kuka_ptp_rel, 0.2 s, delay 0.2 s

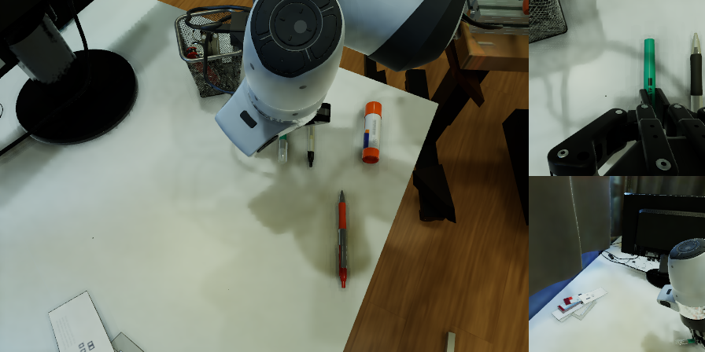R joints 44 53 11 -91 -28 122 -20, 439 -394 18, -40 -1 -91, -1 100 0, 11. Camera 811 -398 544, -46 -4 -89, -8 100 0

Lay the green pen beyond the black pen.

PTP_REL {A1 -0.03, A2 0.01, A3 0.02, A4 0.02, A5 -0.02, A6 -0.02, A7 0.10}
GRIP(0.4)
